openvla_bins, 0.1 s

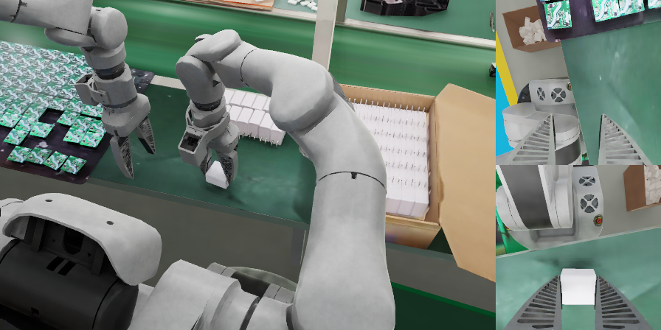R -66 21 1205, 5 60 80, -90 -33 30, 53. L -237 -10 1160, 8 70 71, 46 -66 59, 72. Camera 949, 0 -67 -75

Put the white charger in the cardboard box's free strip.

137 121 116 129 127 126 102 128 128 128 128 128 128 154
